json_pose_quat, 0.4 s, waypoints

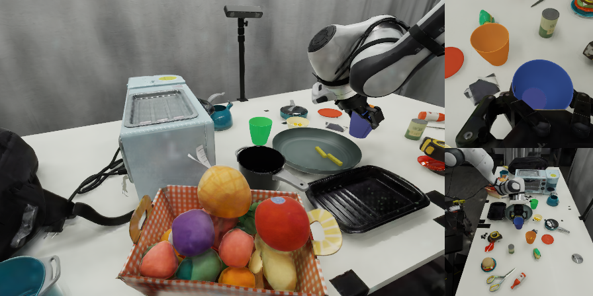R 620 -225 80, -20 -65 -73, -95 31 -1, 74. Camera 398 512 386, 68 -52 -52, -62 -78 -4
{"arm": {"position": [0.620, -0.225, 0.080], "rotation": [0.293, 0.546, -0.754, 0.218], "gripper": 0.074}}

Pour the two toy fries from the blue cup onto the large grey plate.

{"arm": {"position": [0.617, -0.223, 0.047], "rotation": [0.309, 0.545, -0.745, 0.227], "gripper": 0.034}}
